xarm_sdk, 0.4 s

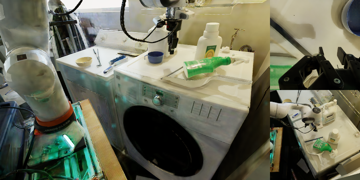R 637 81 184, 2 6 -100, 50 87 6, 35. Camera 100 -475 441, 37 73 -57, 87 -49 -7
arm.set_servo_cartesian([637.0, 81.0, 184.2, 176.5, -0.4, 150.2])
arm.set_gripper_position(335)

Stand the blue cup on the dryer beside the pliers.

arm.set_servo_cartesian([610.8, 128.3, 183.8, 176.6, -0.3, 150.0])
arm.set_gripper_position(341)
